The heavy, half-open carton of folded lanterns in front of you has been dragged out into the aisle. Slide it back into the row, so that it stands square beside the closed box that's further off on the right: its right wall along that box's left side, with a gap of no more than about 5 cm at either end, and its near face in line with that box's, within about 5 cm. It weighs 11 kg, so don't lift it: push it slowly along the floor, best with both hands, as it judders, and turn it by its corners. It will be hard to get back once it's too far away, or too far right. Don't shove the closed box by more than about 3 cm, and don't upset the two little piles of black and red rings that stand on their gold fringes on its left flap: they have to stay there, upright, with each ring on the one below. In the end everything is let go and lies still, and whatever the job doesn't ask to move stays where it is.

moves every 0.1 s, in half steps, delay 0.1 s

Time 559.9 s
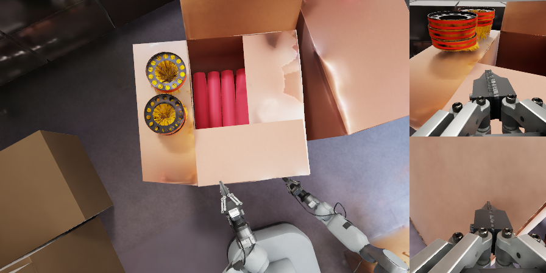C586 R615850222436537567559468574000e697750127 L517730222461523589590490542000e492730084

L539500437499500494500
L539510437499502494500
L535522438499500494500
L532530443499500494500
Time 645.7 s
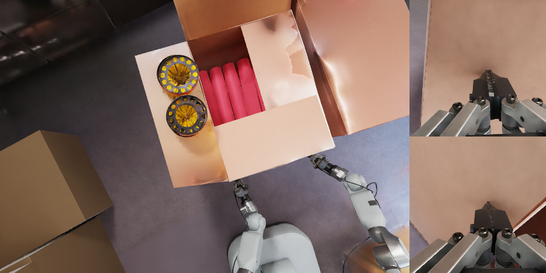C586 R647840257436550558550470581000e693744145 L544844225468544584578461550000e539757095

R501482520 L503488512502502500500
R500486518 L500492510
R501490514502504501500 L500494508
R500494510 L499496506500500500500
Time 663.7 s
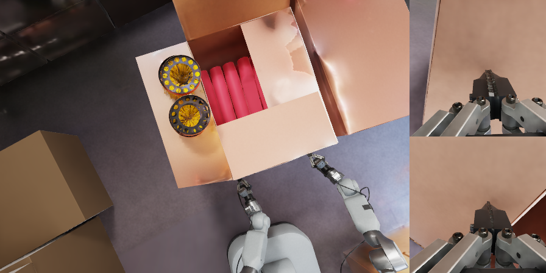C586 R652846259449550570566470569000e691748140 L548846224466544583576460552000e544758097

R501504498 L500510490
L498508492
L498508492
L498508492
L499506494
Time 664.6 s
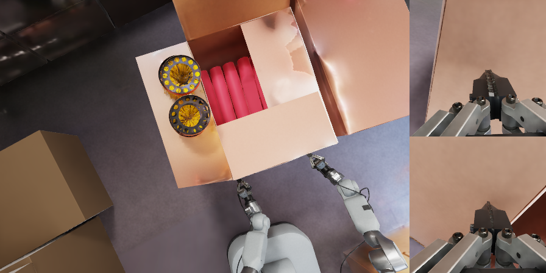C586 R652846259449550570566470569000e690748140 L548847223466545583576461553000e544758097

hold
R495502505 L491498504
R492504510 L479494507
R494494518500506500500 L485486516
R501486520500512500500 L497476523500502502500
R498478517500508502500 L511472528
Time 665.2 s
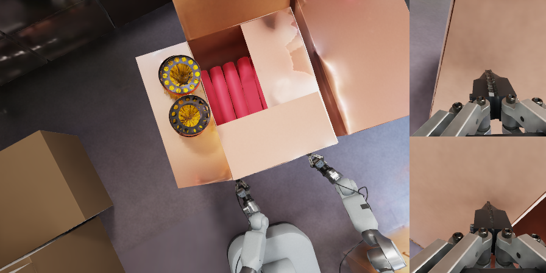C586 R651846262452550572569470566000e689748141 L546846224466545582576462553000e543758097

R502478516 L510474526
R506460534507502502500 L510472526506502501500
R507438554514504505500 L515466529510504498500
R506440552514506505500 L515468529510504498500
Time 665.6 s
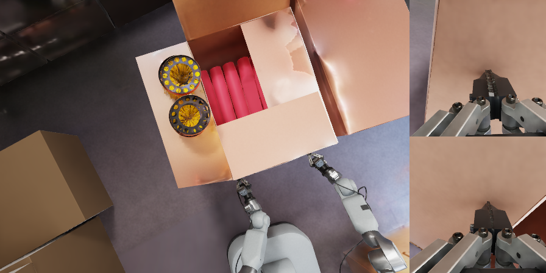C586 R651845262452551572569471566000e690748139 L547844226465545582576462553000e543757098

R507420570518508506500 L522456540512506499500
R509396588523508509500 L529442551514506499500
R508398586521508509500 L528442549514506499500
R511400588520508507500 L530444550512506499500
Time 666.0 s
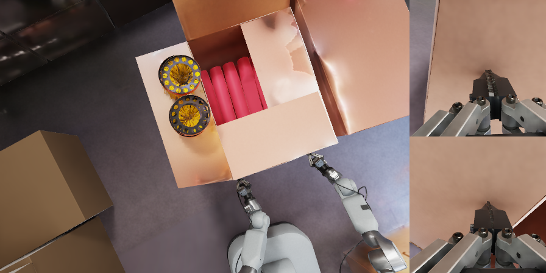C586 R651845262452551572569471566000e690748139 L547844226466545583576461553000e543757098

R512400592520508507500 L533444552512506499500
R512400592521508509500 L533444552514506499500
R511402590521508509500 L530444550514506499500
R500500500500500500500 L500500500500500500500
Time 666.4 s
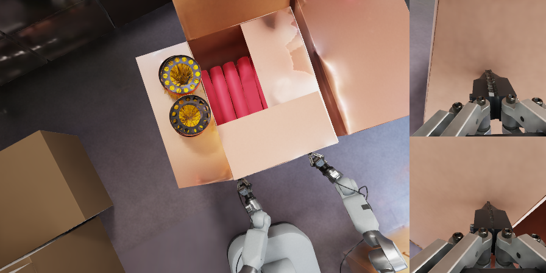C586 R651845262452551571568471567000e691748140 L548844227465545582575461553000e543757098

R500500500500500500500
R500488510 L503494505
R500490510 L503494505
R500490508 L501494506
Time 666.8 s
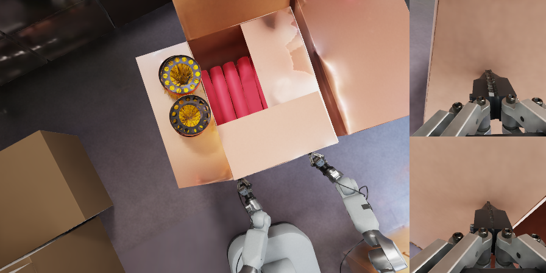C586 R651845262452551571568471567000e690748140 L548844227465545582575461553000e544757098

R500490508 L501494506
R503496503 L504502499
R506502499 L504506493
R507506494 L505510488
R506510490 L502514483
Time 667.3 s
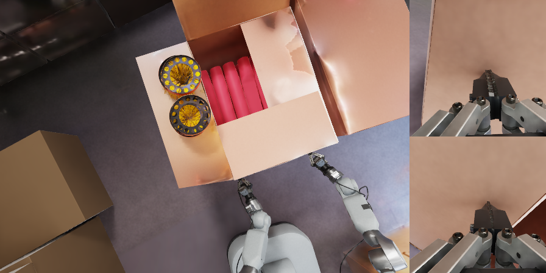C586 R652844262451550572568470567000e690748140 L549843227466544583576460552000e544758098

R505512488 L498518482
R507514486 L498518484
R507514486 L500518484
R504512491 L499514486
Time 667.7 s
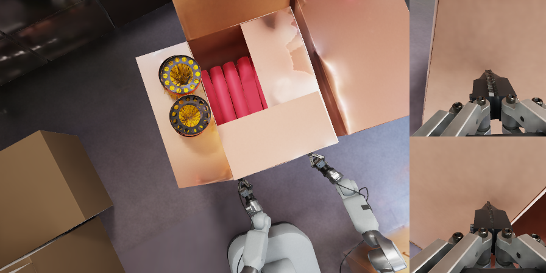C586 R653846261452550572568470567000e690748140 L550845225466544583576460552000e545758097

R502508493 L497510488
R501504498 L496508493
L496508493
L496506493
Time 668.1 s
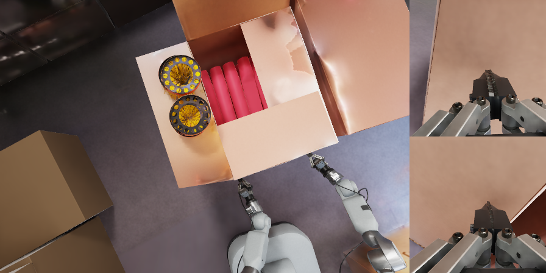C586 R653847260452550572569470567000e690748140 L550846224466544583576461552000e545758097

L496506493
L497506495
L497504497
hold
hold
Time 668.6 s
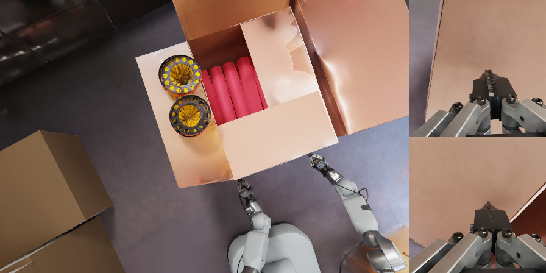C586 R653847260452550572569470567000e690748140 L549847223466544583576461552000e545758097

hold
R495504503 L484500504
R489506507 L471498507
R491498513500506500500 L481488515
R500488516500510500500 L501478522500502502500
R497482515500506500500 L517472527
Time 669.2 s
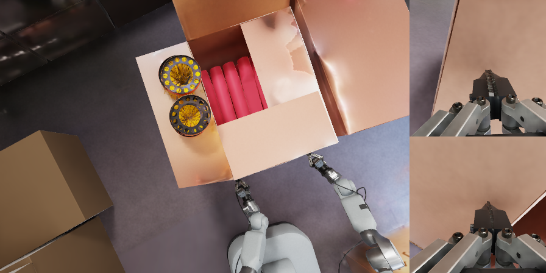C586 R651847262454550573571471564000e688748140 L546846225465545582576462553000e543758097

R502480516 L514474525
R506462534507504502500 L514472525504502499500
R506440552514506505500 L518468531508502498500
R506440552514506505500 L515468529510504498500
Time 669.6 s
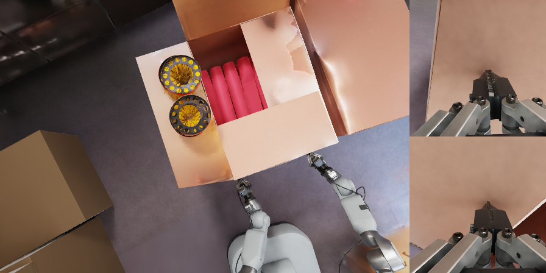C586 R651847262455552573571471564000e689749139 L547844226465545582576462553000e543757098

R508420568518508508500 L522456540512504497500
R509396588523508509500 L529442553514506499500
R508398586523508509500 L529444551514506499500
R511400588523508509500 L530444550514504497500
